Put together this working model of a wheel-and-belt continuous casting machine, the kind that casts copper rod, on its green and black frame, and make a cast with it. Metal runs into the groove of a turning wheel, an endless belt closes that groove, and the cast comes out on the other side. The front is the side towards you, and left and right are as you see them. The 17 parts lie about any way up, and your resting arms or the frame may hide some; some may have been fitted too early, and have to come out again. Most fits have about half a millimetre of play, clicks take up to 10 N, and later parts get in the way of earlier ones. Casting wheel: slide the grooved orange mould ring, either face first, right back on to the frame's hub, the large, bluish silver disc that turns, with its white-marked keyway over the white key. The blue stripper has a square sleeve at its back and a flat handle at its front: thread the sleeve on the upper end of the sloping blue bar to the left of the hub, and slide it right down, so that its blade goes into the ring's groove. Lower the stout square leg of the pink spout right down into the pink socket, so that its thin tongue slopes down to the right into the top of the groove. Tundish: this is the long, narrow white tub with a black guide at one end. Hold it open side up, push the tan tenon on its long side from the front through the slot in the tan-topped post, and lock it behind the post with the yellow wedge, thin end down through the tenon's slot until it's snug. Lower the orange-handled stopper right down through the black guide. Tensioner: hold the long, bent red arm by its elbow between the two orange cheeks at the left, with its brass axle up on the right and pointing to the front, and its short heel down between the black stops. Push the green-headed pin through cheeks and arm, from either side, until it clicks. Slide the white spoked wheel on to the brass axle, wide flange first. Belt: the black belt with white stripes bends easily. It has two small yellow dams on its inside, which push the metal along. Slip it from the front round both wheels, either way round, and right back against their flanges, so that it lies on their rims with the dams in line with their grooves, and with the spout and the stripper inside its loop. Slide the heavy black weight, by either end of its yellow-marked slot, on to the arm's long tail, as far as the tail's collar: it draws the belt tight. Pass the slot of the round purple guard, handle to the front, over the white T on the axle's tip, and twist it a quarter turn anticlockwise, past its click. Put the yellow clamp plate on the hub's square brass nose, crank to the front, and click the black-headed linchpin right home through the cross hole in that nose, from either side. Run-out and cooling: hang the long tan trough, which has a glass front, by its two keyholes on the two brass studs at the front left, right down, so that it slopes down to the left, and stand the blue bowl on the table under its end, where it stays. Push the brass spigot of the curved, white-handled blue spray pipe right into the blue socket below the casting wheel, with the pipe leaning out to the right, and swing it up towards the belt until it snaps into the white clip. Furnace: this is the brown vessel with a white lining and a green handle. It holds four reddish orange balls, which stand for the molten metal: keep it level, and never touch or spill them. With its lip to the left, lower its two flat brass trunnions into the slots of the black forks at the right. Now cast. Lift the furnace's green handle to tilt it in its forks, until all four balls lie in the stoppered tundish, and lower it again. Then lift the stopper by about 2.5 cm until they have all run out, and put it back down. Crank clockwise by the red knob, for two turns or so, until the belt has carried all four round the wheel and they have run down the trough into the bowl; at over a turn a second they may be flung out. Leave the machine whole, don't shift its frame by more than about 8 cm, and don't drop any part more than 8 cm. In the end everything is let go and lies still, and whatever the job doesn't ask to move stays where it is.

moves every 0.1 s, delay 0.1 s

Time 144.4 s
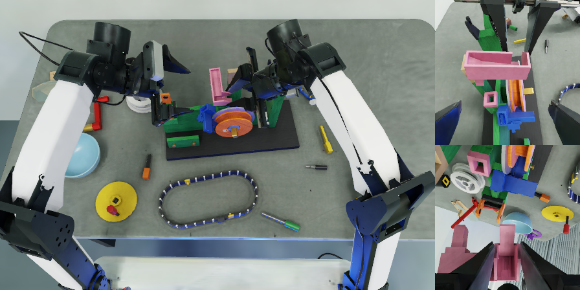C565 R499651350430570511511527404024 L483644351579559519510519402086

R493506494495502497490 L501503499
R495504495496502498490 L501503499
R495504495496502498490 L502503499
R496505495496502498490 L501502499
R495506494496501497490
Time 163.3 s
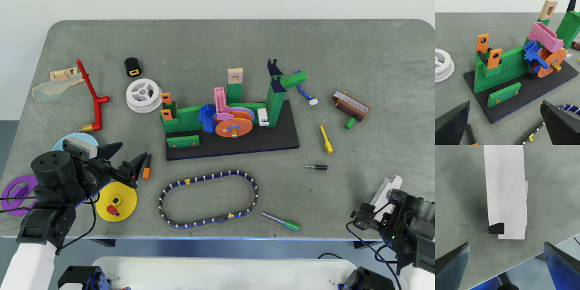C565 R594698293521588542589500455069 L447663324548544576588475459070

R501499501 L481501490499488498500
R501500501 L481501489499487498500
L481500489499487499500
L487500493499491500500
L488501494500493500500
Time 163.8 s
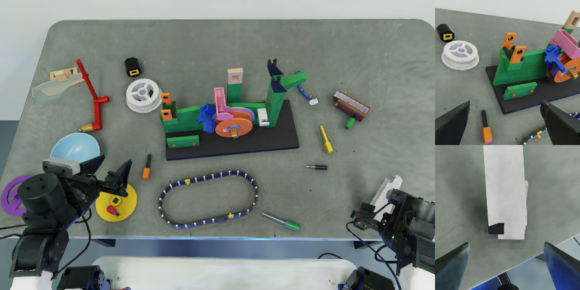C565 R595698293521588542589500455069 L440663319536544582593472474070

L489501494500493499500
L490500494500493499500
L491500495500493500500
L491500496500494500500
L491500496500494500500
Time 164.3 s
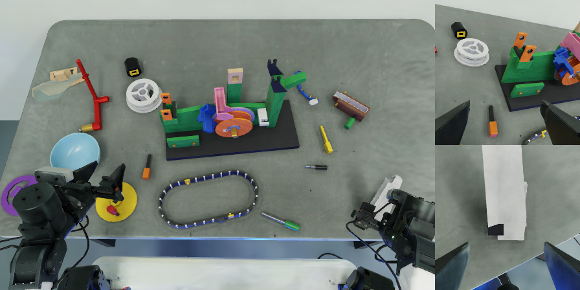C565 R595698293522588542589500454069 L437663317530544585594471482070

L491500496500494500500
L492500496500495500500
L494500498500496500500
L496499499
L497499500
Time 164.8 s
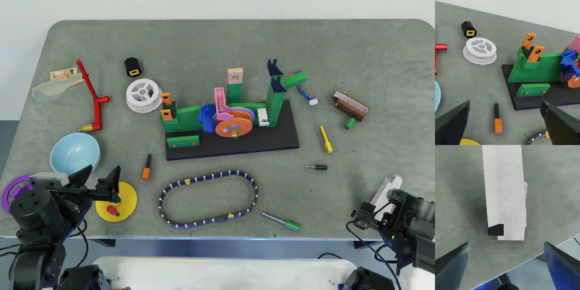C565 R595698293522588542589500454069 L435664315527544586594470486070

L497499500
L497498500
L497498500
L497498500
L497498501
L497498501
L498498500
L498498500
L498498500
L498498501
L498498501
L498498500
L498498500
L498498500
L498498501
L499498501
L499498500
L498498500
L498498500
L498498501
L498498501
L499498500
R502507504500501500493 L499498500
R504515507500501500493 L498498500
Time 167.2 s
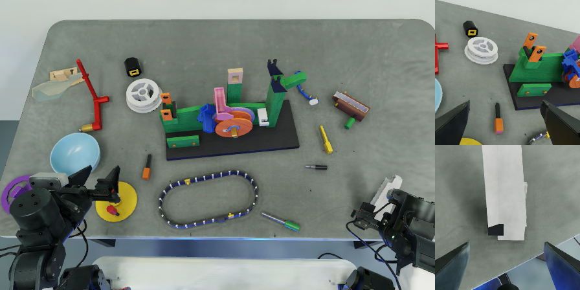C565 R595699293522588542589500454067 L435664315526544586594470487070

R505517509500501500495 L498498501
R505513509 L499498501
R505510508 L499498500
R504508506 L498498500
R503507505 L498498500
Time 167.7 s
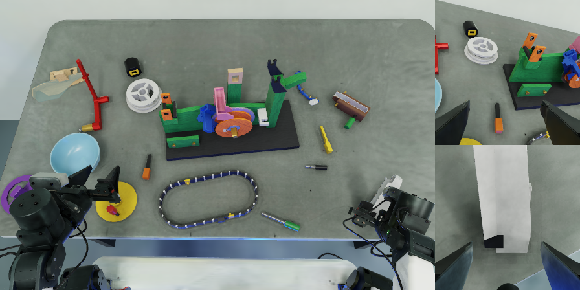C565 R597706296522589541588500453063 L435664315526544586594470487070

R503506504 L498498501
R503506504 L499498501
R503506504 L499498500
R502506504 L498498500
R501503503501500499460 L498498500
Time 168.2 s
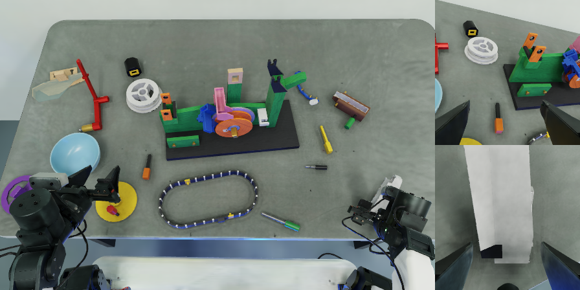C565 R598709298522589541588500453063 L435664315526544586594470487070

R501501502501500499460 L499498501
R501500501500500500460 L499498500
R501499500500500500460 L498498500
R500499500500500500460 L498498501
R500500500500500500460 L499498501
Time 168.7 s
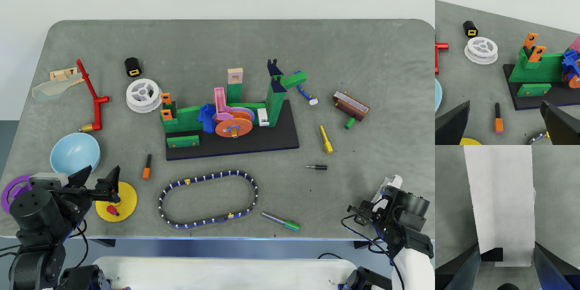C565 R598709298522588541588500453047 L435664315526544586594470487070

L499498500
L498498500
L498498500
L498498501
L499498501
L499498500
L498498500
L498498500
L498498501
L499498501
L499498500
L498498500
L498498500
L498498501
L499498500
hold
L499498500
L499498500
L499498500
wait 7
R500491500 L505498503501503500473
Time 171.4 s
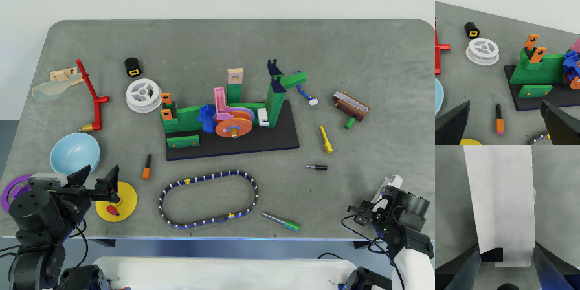C565 R598709298522588541588500453047 L434663315525544586595470488070

R500482500 L510497505501506500472
R491474506503501503490 L517494509501510500484
R481473510505502507490 L522491510502513500500
R484482508504502507490 L517492507502510500500
R480485509505503509490 L517492507502511500500
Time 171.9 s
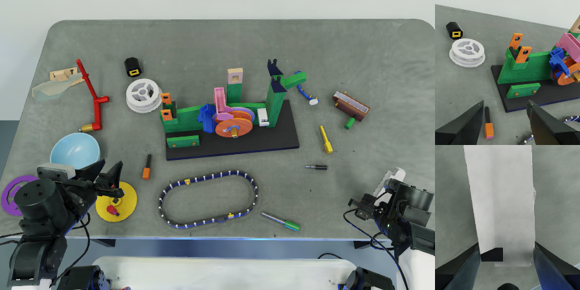C565 R594699301518587545588506452047 L441661318536543583592471476042

R474483512506504511490 L521492509502513500500
R469479516508504512490 L526491511502515500500
R469479517508505513490 L526491511502515500500
R468480517508505513490 L526490511503516500500
R468479517508505513490 L527490511503516499500
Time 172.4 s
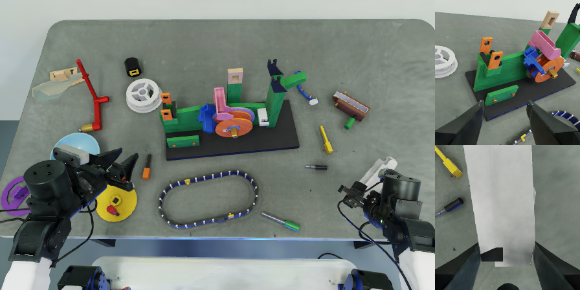C565 R580691308505584554583526451047 L451658323552543574585471457042

R481487511506504509490 L518493506502511499500
R483486513506505508490 L517493506502511499500
R476483516507504510490 L521492508502513500500
R470477520509505512490 L527491510502516500500
R482484514507504508490 L518494505502510500500
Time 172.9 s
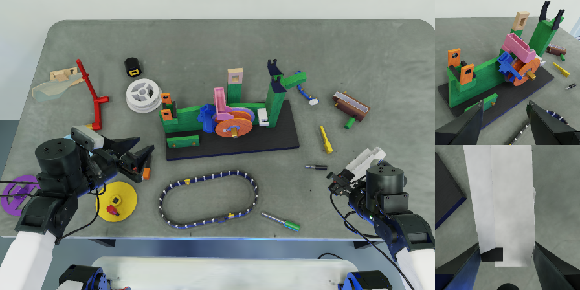C565 R568684314494579561576543451047 L461656327566542563575471441042

R483485513507505508490 L517493505502510499500
R477482515507505510490 L521492508502513499500
R470477520509505512490 L526491510502516499500
R482483515507504508490 L517495505501511500500
R483484514507504508490 L517494505501511500500
